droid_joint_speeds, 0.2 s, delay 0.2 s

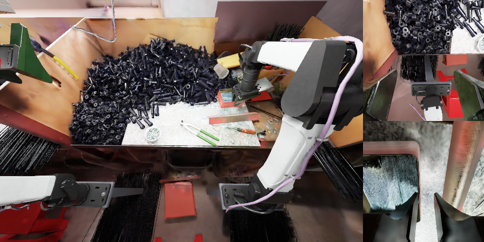R joints -2 123 100 -66 14 81, 407 -335 54, -1 -24 -97, -99 -11 3, 24. L joints 10 85 110 -88 6 10, 272 348 309, 46 -3 -89, -2 -100 2, 87. Camera 20 -63 505, 52 1 -86, 1 -100 -1

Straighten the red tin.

[0.00, 0.04, 0.06, -0.05, 0.00, 0.01, 1.00, 0.00, 0.00, 0.00, 0.00, 0.00, 0.00, 0.00]
